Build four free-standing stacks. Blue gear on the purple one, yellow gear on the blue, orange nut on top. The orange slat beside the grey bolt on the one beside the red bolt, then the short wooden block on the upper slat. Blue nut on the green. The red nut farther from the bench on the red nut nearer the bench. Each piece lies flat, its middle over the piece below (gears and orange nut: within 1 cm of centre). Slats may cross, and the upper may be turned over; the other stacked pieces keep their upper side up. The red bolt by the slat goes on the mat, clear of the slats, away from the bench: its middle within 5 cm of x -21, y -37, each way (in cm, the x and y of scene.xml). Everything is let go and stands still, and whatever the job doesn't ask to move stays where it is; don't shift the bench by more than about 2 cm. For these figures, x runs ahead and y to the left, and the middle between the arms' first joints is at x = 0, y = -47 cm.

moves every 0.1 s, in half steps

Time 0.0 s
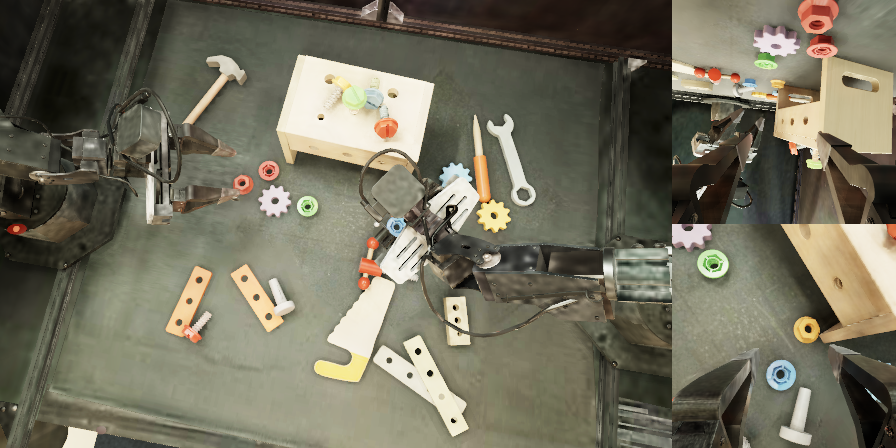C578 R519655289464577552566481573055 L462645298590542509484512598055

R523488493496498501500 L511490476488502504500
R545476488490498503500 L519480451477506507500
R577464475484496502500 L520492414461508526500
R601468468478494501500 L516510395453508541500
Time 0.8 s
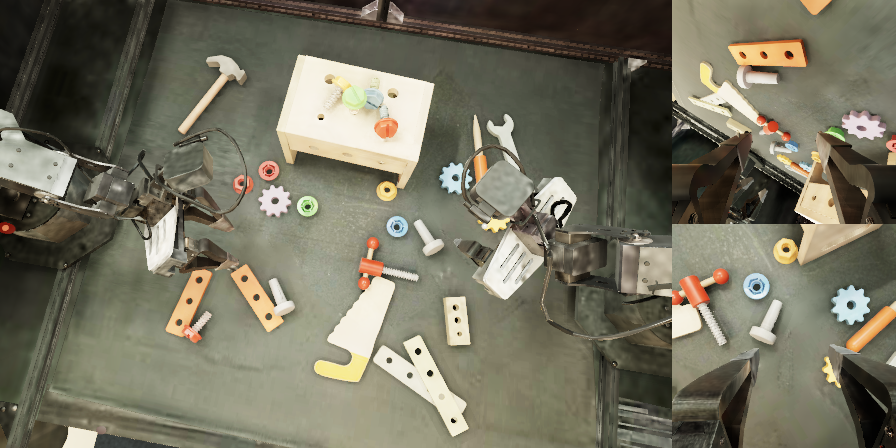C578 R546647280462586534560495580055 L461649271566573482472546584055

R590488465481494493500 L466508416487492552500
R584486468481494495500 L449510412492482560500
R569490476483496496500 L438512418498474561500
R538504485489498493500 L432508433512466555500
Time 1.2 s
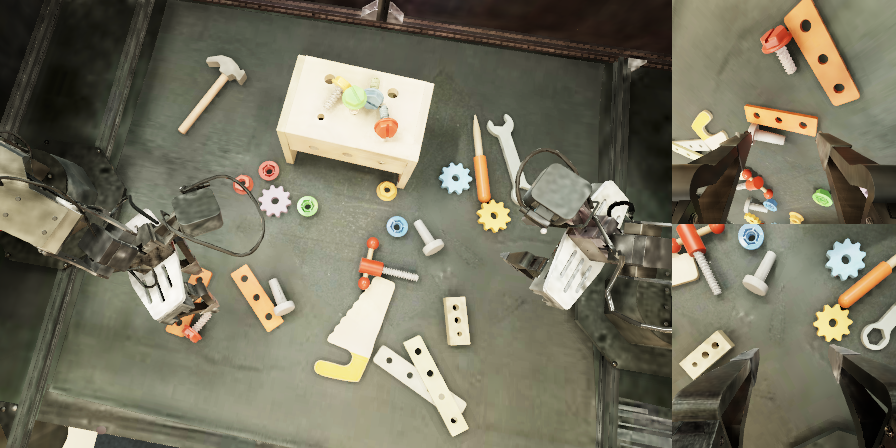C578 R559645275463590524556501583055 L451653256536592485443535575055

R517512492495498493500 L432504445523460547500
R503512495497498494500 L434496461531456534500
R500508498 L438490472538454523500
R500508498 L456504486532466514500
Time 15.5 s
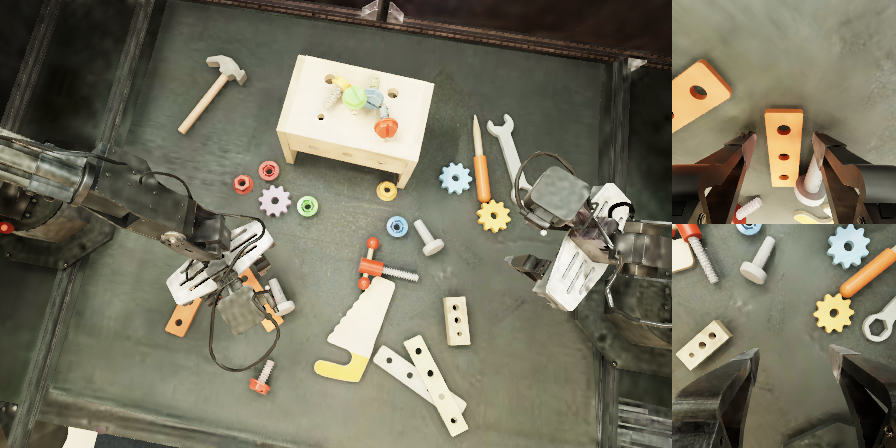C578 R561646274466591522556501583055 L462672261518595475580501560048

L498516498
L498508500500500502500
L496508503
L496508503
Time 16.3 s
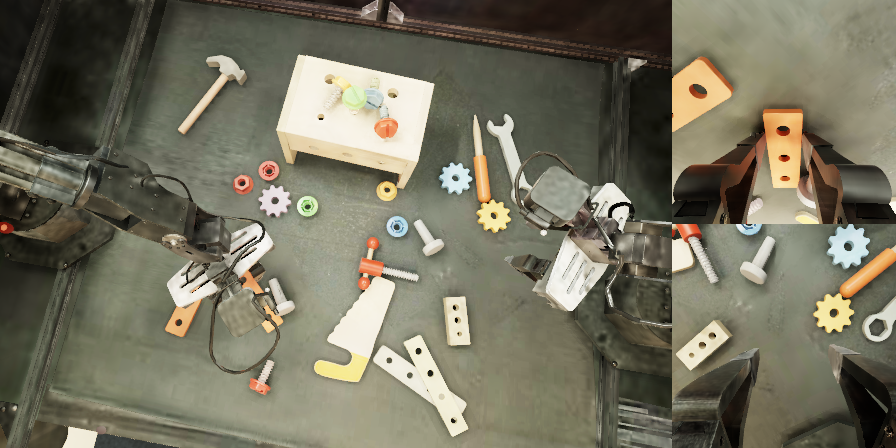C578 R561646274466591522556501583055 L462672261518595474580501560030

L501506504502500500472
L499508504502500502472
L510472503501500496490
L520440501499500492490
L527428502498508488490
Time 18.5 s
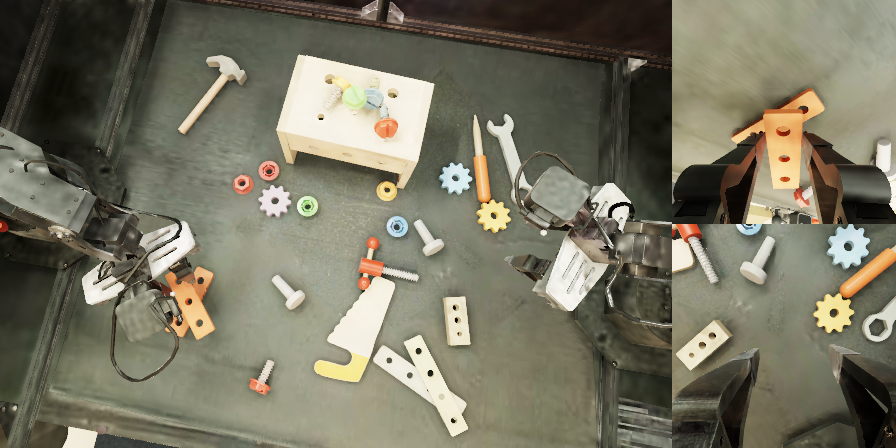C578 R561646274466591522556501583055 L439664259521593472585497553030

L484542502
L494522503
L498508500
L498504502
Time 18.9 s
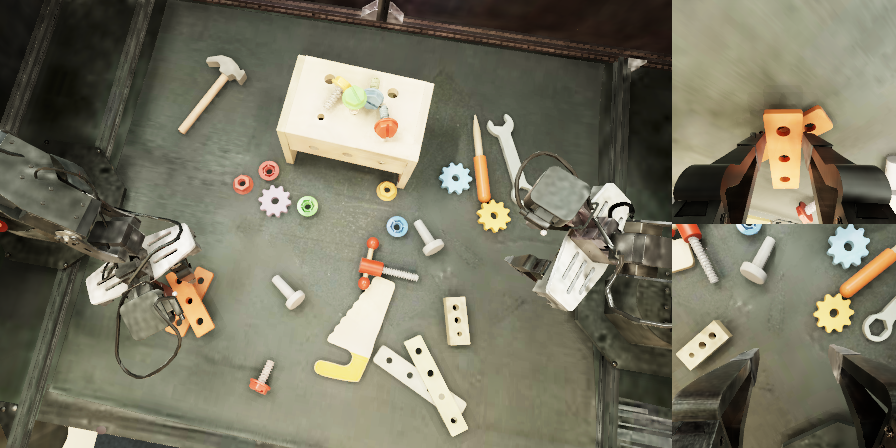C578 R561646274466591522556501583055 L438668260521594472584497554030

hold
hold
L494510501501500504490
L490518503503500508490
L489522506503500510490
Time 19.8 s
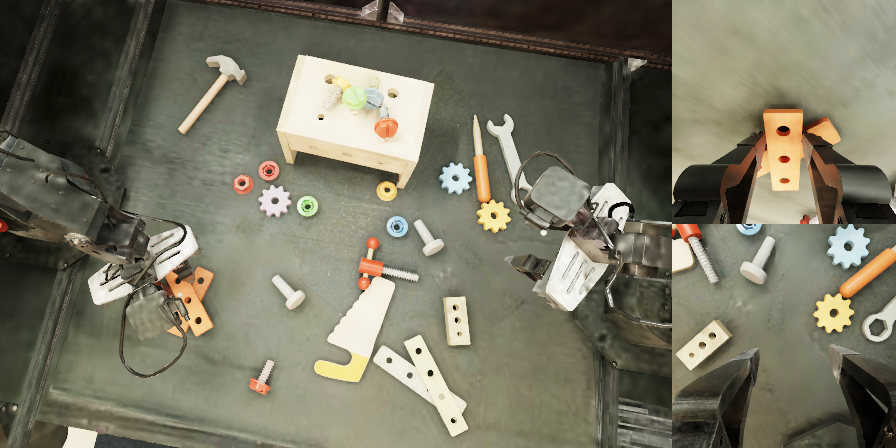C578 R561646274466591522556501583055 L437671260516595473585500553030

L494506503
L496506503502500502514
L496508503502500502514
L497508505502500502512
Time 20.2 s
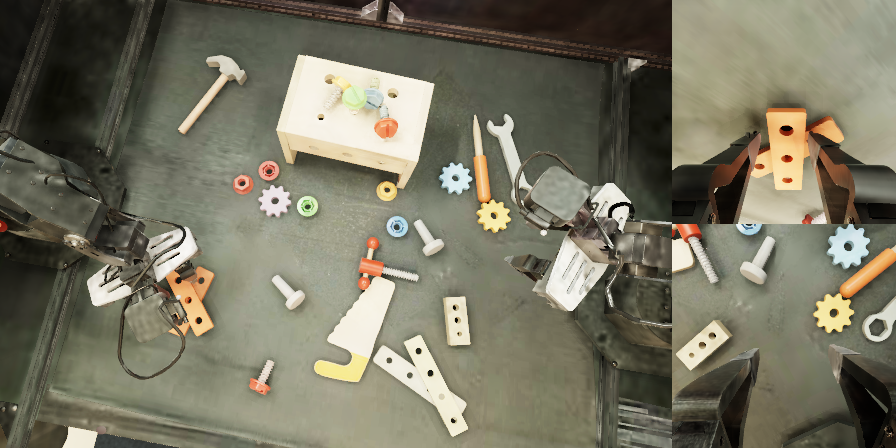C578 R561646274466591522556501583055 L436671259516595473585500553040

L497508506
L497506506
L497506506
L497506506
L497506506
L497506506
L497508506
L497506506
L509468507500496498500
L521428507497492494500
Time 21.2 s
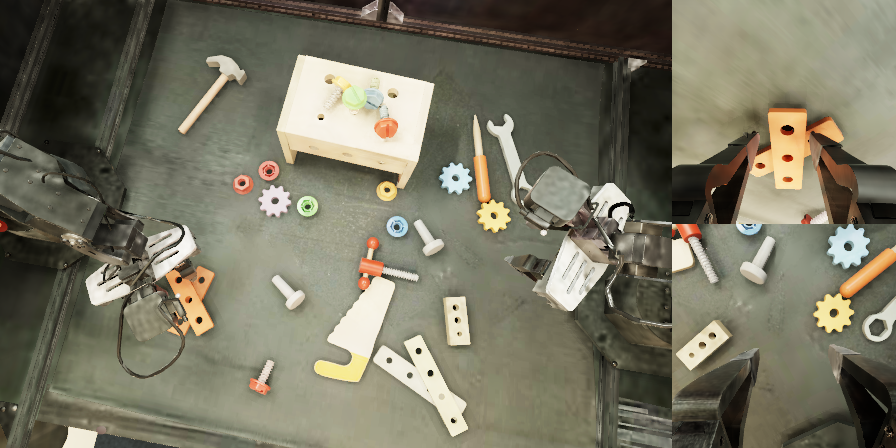C578 R561646274466591522556501583055 L436668260516595474584500554042

L536422537497466494510
L544436567499442494509
L547460588499426496505
L549472592499422496500
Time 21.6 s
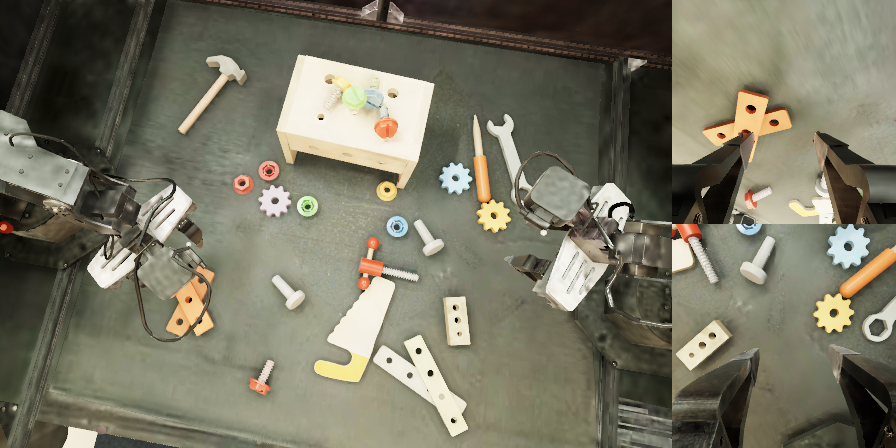C578 R561646274466591522556501583055 L442659271526595480560501580051

L547484594502422500500
L546490595502422502500
L546490597502422500500
L546488597502422500500
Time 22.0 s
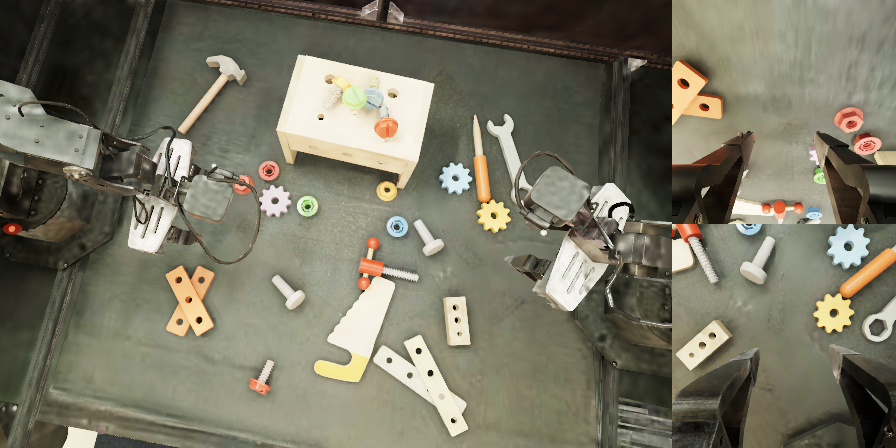C578 R561646274466591522556501583055 L449658286530595494513502599051

L547482594502424498500
L546482595504426497500
L528506571504446499500
L511530547502468502500
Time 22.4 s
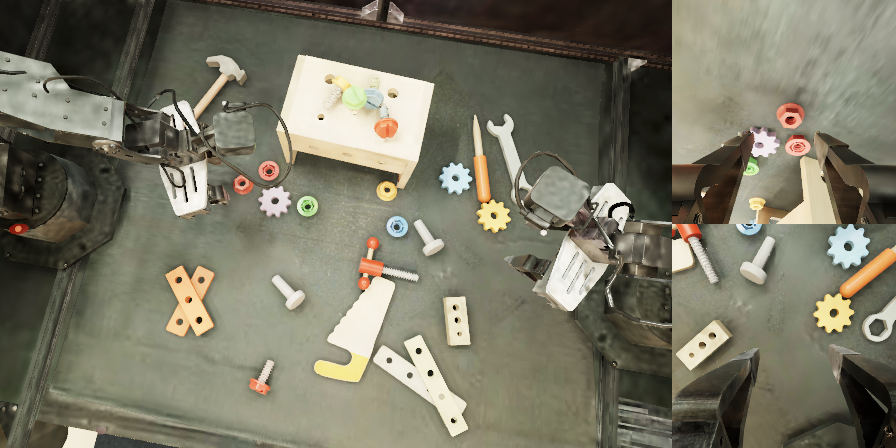C578 R561646274466591522556501583055 L455658300529595507473501596051

L507526521502486502500
L503512510
L501504504
hold
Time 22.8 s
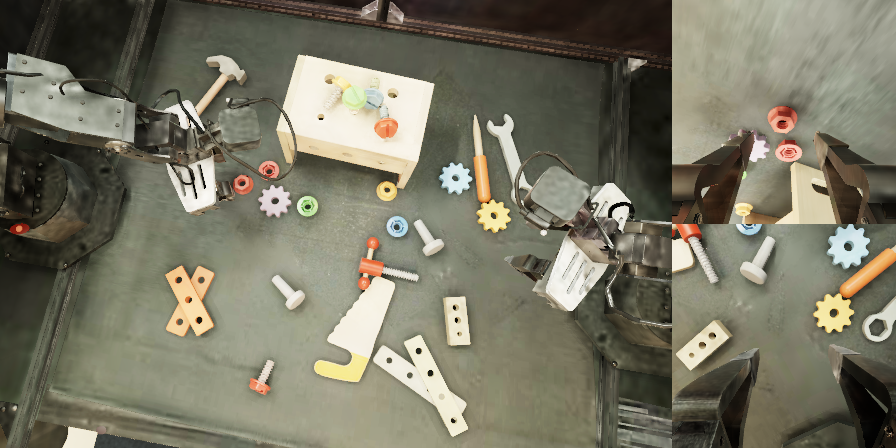C578 R561646274466591522556501583055 L455661301528596509468501595051

hold
hold
L523508505501500496500
L542518508
L531536506
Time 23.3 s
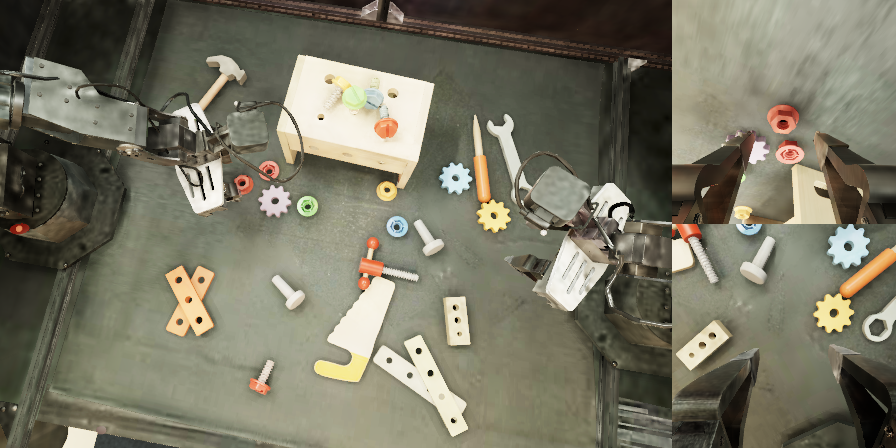C578 R561646274466591522556501583055 L458664302528595509469500595051

L513546504500500500500
L503540504
L499532504
L498518502
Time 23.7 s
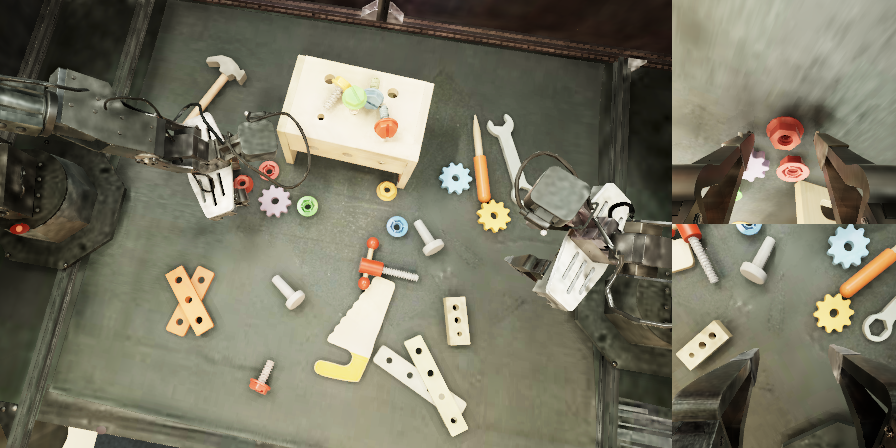C578 R561646274466591522556501583055 L459671302528596509469500595051

L498508500
hold
hold
hold
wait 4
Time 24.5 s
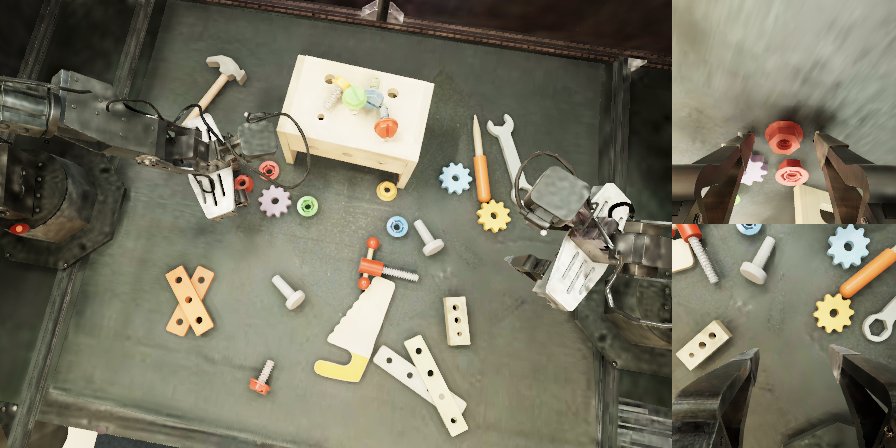C578 R561646274466591522556501583055 L459671302528596509468500595051

R471502510502502502493 L500500500500500500460
R442502520503502506493 L500500500500500500460
R407514529503502508500 L500498500500500500463
R386524536503502508500 L500500500500500500471
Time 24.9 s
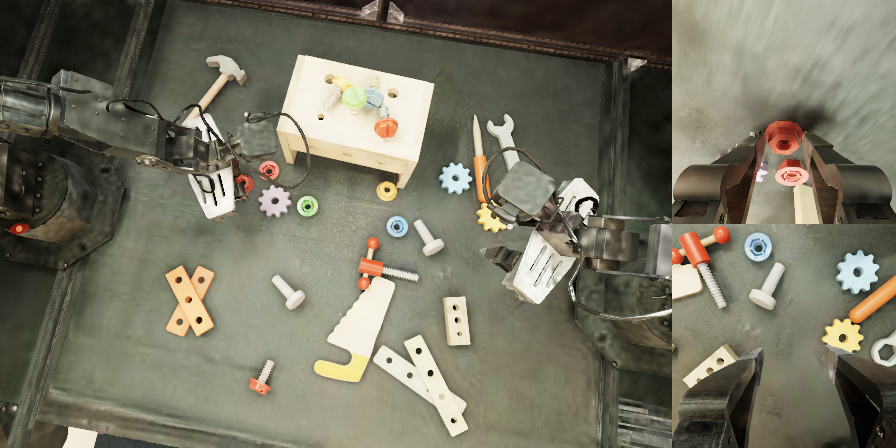C578 R550649277464590523556501583049 L459671302528596509468500595030

R376534539505502507500 L500500500500500500471
R373534542505502509500 L500500500500500500471
R378536539505502509500
R380538539505502507500
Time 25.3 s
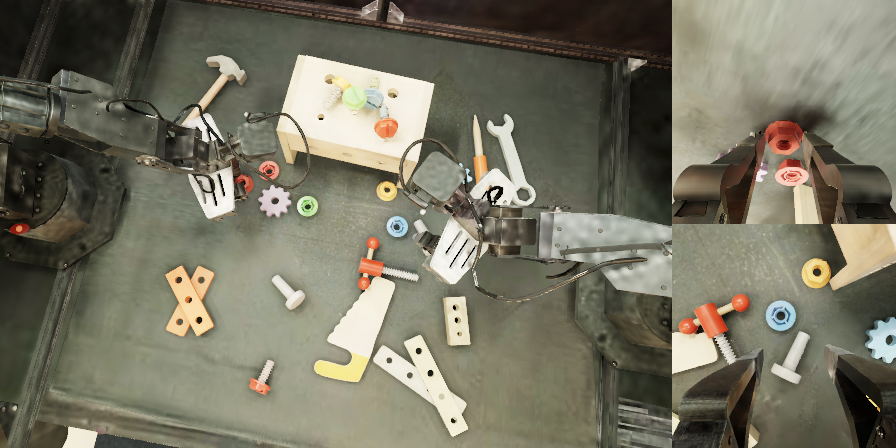C578 R529657283462589526557500582049 L459671302528596509468500595030

R429548524
R471558512500500502500
R494536503 L512460500501500494490
R502514500 L522422499501500490490
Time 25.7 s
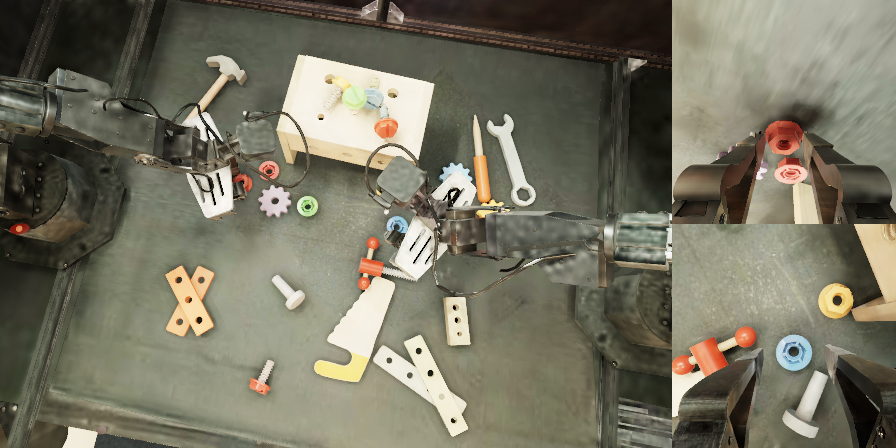C578 R522666285462589526556500583049 L459669302529595509468500595030

R504500499 L529412504501476490490
R506498499 L529422506499454492490
R504496499 L525458507497438496490
R506496501 L525486507500434498490
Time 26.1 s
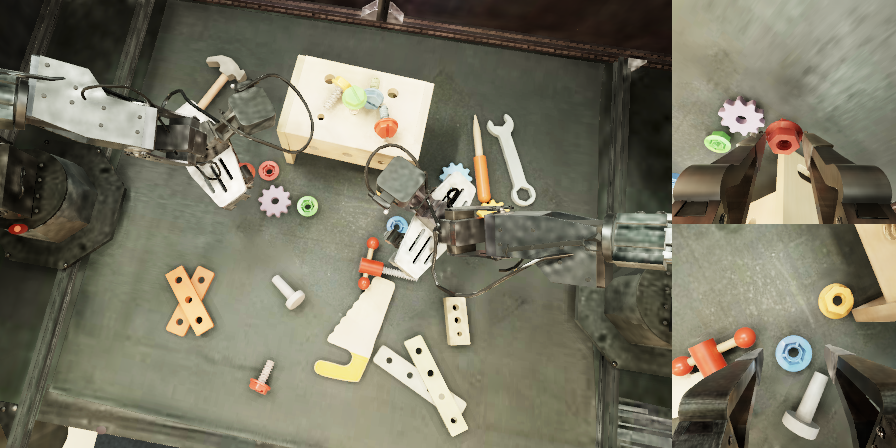C578 R522666285462589526557500582049 L462659303527595516439504580030

R506496499 L530496510500434498490
R506496501 L532496512502434498490
R506496499 L545492520502434498490
R506496501 L556492528502434498490
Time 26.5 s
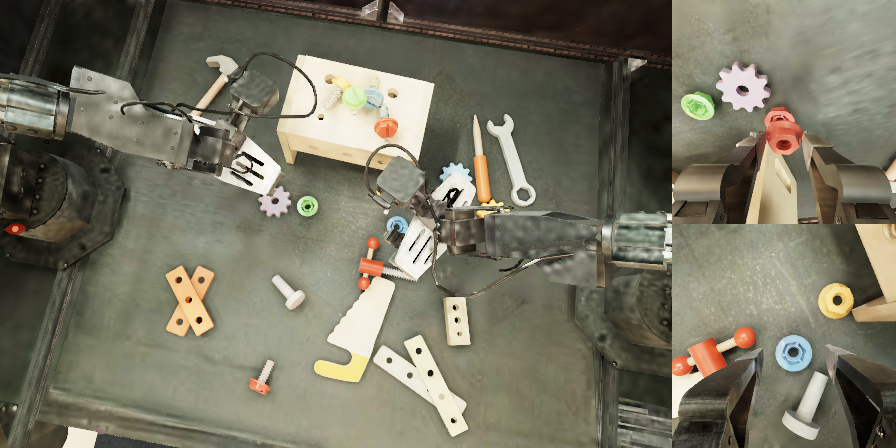C578 R522666285462589526557500582049 L468660305518595525411505545030

R506496499 L542514524502456500490
R506496499 L521536517502474502490
R506496499 L505530509502490502490
R506496501 L503512506
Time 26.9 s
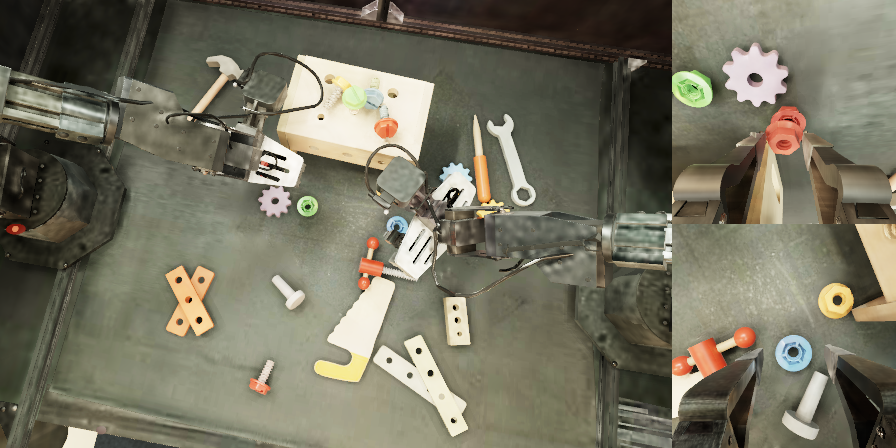C578 R522666285462589526557500582049 L472665307513595528405504530030

R506496501 L501502504
R502494500
R502492500 L498498502
R502494502
R502492500 L500498502
R502494500 L501496504
R502494502
R502494500 L500498502
R502494500
R502494502 L500498502
R502494502 L500498502
R502494500 L500498502
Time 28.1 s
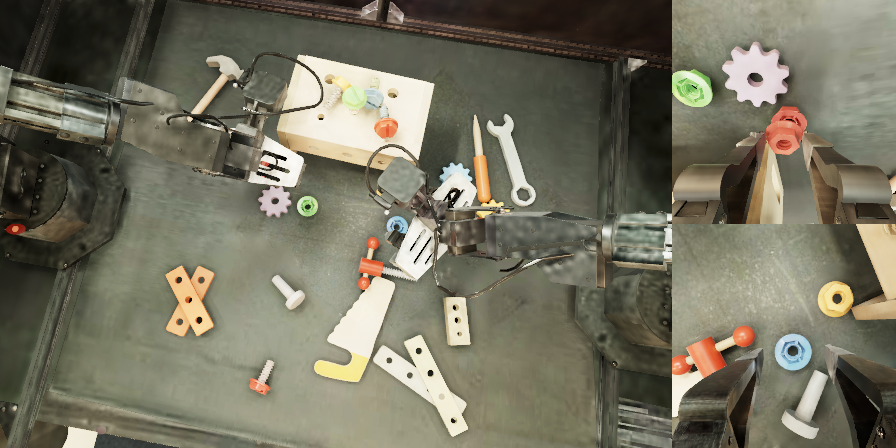C578 R523666285462589526557500582049 L472665307513595529405504530030

R502494500
R502494502 L498504502501500504490
R502494502 L496510501
R502494500 L496512501501500504490
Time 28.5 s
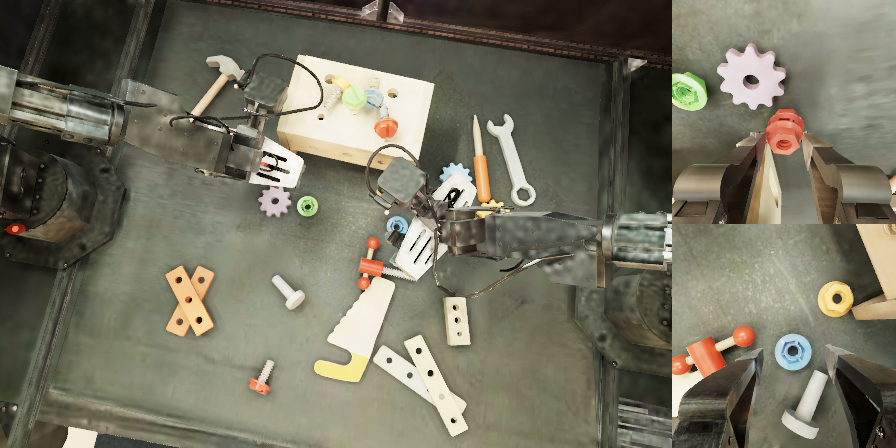C578 R523666285462589526557500582049 L471666307511595529405502530030

R502494500 L498512500501502504490
R502516498 L496510501
R501538494500500502500 L498508500501500504490
R503544494 L498500500500500502490
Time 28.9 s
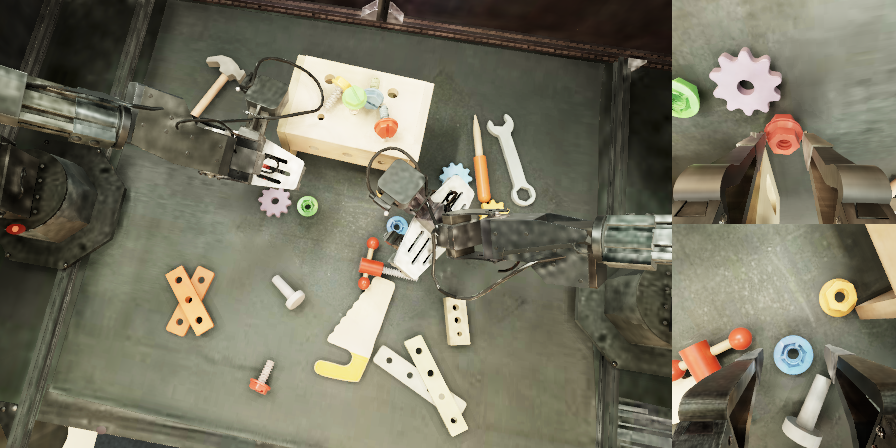C578 R523670285462589527558501581049 L470668307509595529405500530030

R501538494 L502494502500500498490
R503520495 L504492501500500498514
R504508497 L504492501500500498513
R504500497 L502494500500500498511
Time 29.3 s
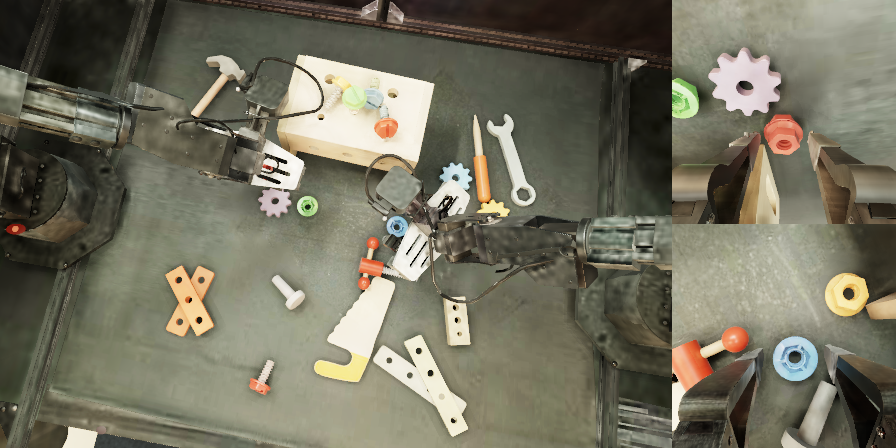C578 R522674285461588526557500582049 L470668307509595529405500530041

R504498497 L504492499
R504498497500500500460 L502494500
R506498499500500500460 L502494500
R502496500500500500467 L502494500
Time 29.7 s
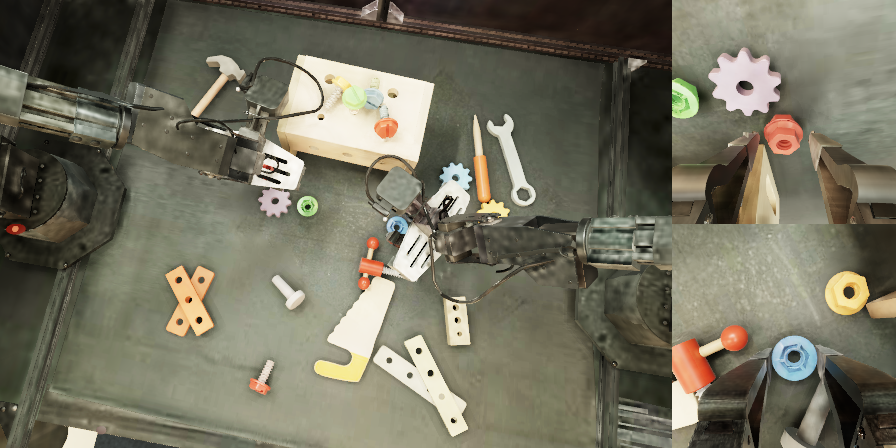C578 R523674285462589526557500582034 L470668307509595529405500530042

R502496500500500500468 L504492499
R502496500500500500468 L502494500
R502496500500500500468 L502494500
R502496500 L508454503499502494500
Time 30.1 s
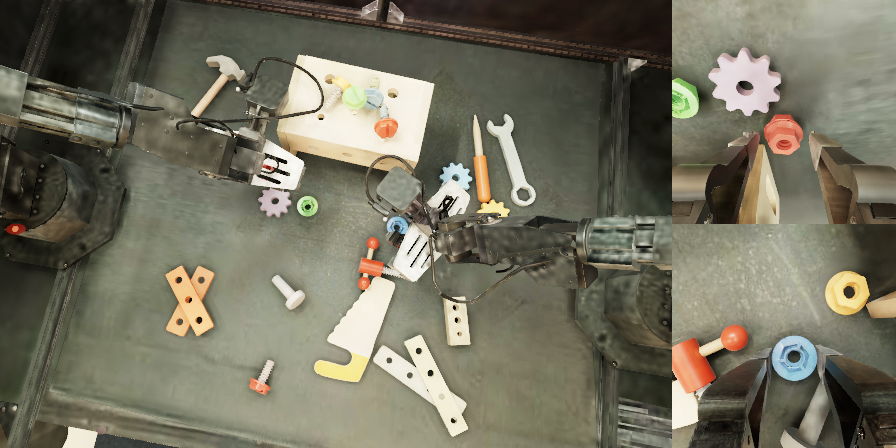C578 R523674285462589526556500583033 L470667307509595529405500531042

R502496500 L515414506500502488500
R502496498 L471412520501524492500
R502496500 L422430531500546498500
L389454542500562502500
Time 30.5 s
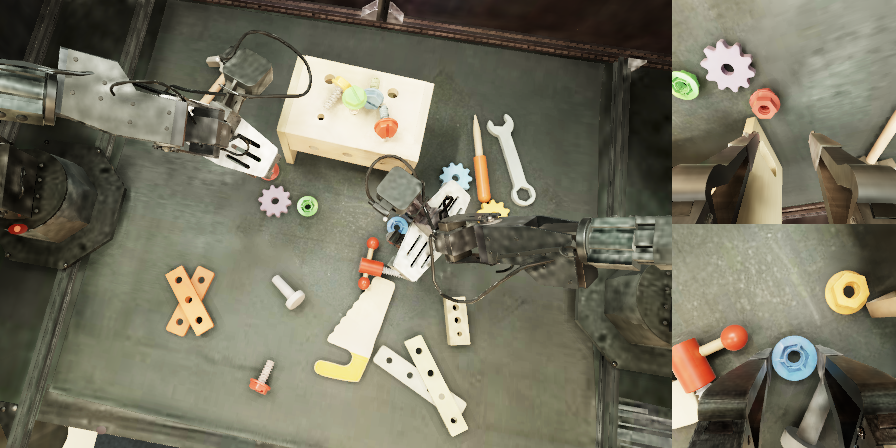C578 R523674285462589526557500582033 L462654311517595527414501551042

L381468543500566500500
L382474541500568498500
L382478539498566500500
R490458499503500506490 L384478538498566500500
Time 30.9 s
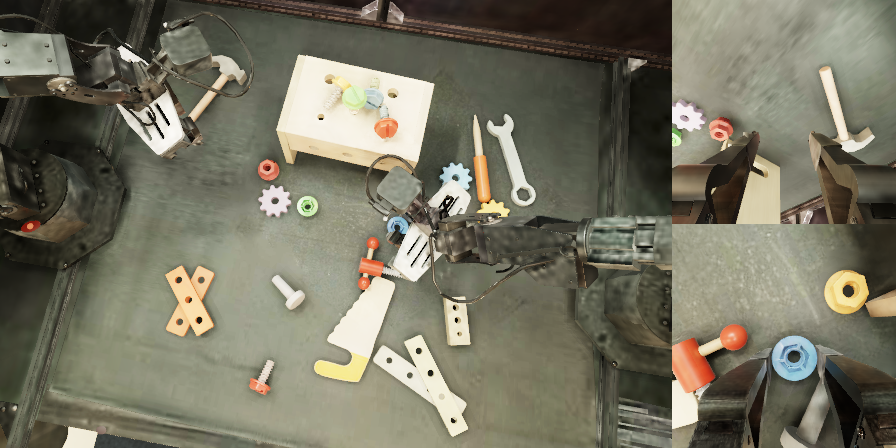C578 R523674285462589526557500582033 L440649319527595518448499585042

R478420499503500510490 L386478536496564501500
R449416493501508508490 L411476531498548498500
R424428488499518504490 L437478525497534496500
R396452494499526504490 L471496506494518499500
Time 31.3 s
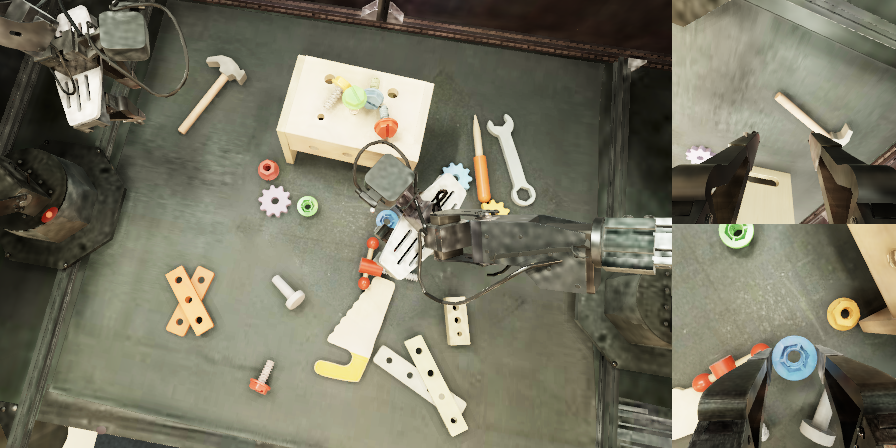C578 R515662285462588530563501578033 L424645325530595510477497597042

R379470503499534504490 L489512493488506502500
R371476518499536504490 L501514490490502501500
R371476528501536506490 L503510494494500501500
R385490546501536506490 L504506497
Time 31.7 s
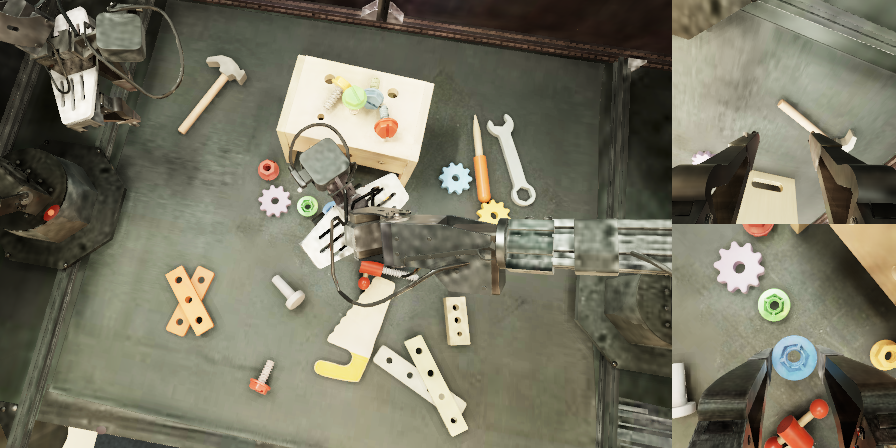C578 R495660288469588536579502562033 L423646324530595507479499598042

R399502559501534506490 L504504497
R442526544500522502490 L504504497
R480546527500512500490 L504504499
R493528511 L504504499
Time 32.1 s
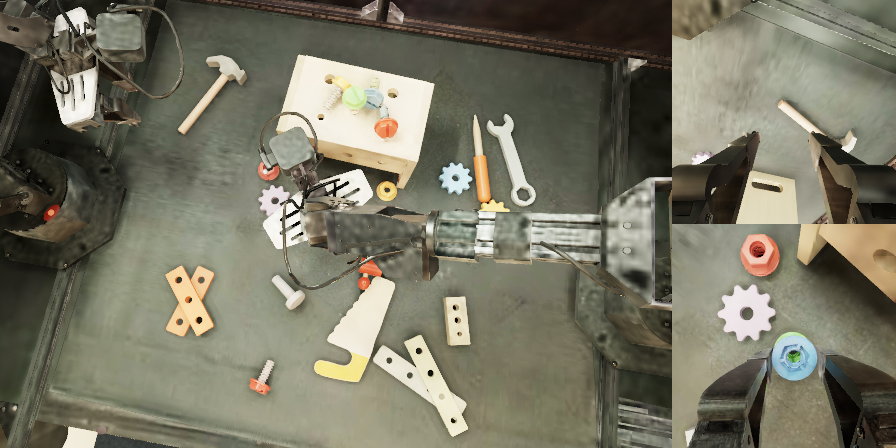C578 R487667293475588539586501552033 L423646324529595507479499598042

R490504503503500504490 L504502499
R492492501 L504504499
R494492499 L504504499
R494494499 L504502499
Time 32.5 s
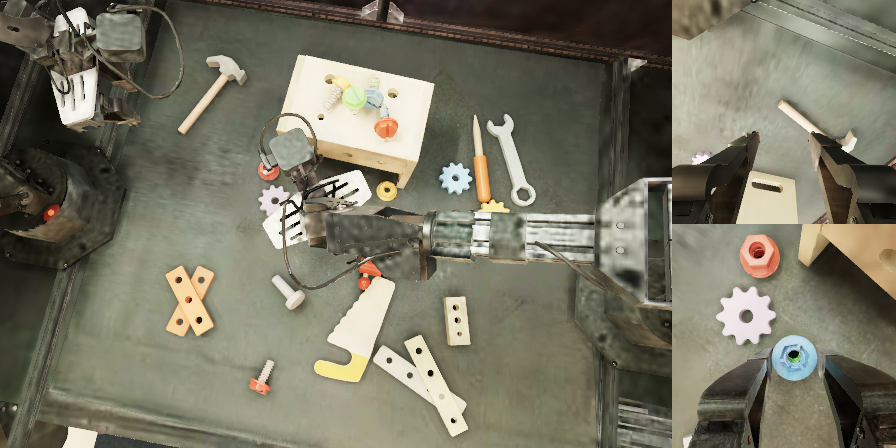C578 R486668294475588540586502552033 L423646324529595507479499598042

R494492499 L504502499
R494492501 L504504499
R494490499 L504504499
R494492499 L504504499
R494492499 L504502499
R494492499 L506504499
R494490499 L504502499
R494490499 L504504499
R494490499 L504502499
R494492499 L504502499
R496500499500498502490 L504502499
R498508498500498500490 L504504499
R500512498500500498490 L504504499
R502518498501500496490 L504502499
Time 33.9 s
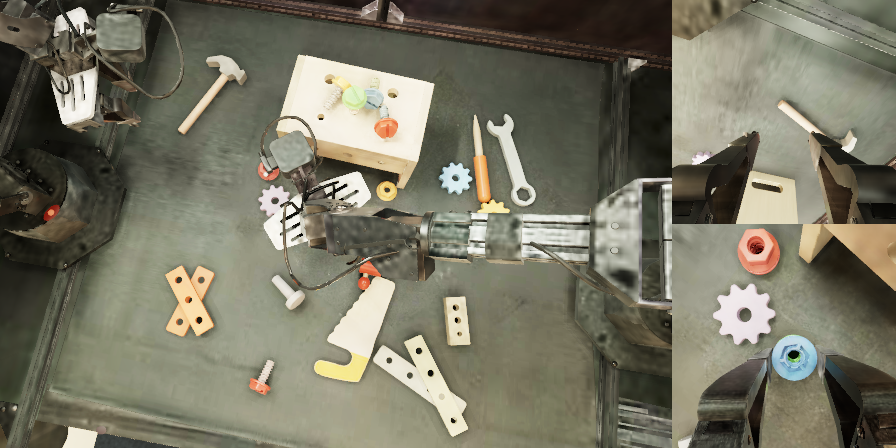C578 R487670294475589539586501552033 L423646324529595507479499598042

R502512498 L504504499
R500506500 L504504499
R496496499 L504504499
R494488499 L504502499
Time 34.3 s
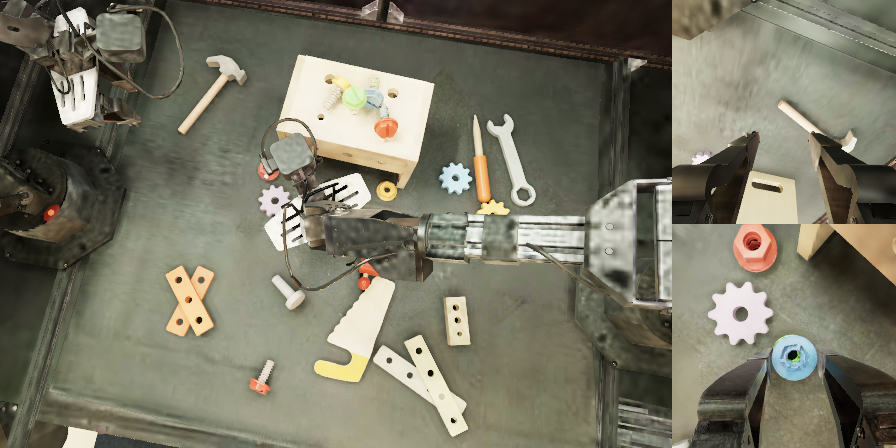C578 R487671294476588540586500552033 L423646324529595507479499598042

R496490499500500502514 L504504499
R494488497501500504512 L504504499
R494490499500500502510 L504502499
R494490499 L504502499
